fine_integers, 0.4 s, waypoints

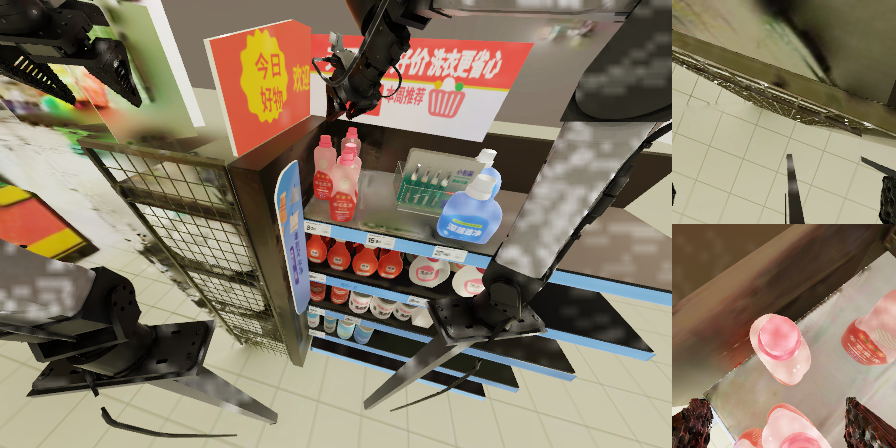R 391 -51 267, 55 33 -76, 52 -85 0, 61. L 275 354 303, 46 1 -89, 0 -100 -1, 94. Camera -126 27 367, 75 -13 -65, -12 -99 6
39086,-5082,26736,-26857,-7540,-9844,6143,27540,35396,30272,-30447,102,-7406,9400

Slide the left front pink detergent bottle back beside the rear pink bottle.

done
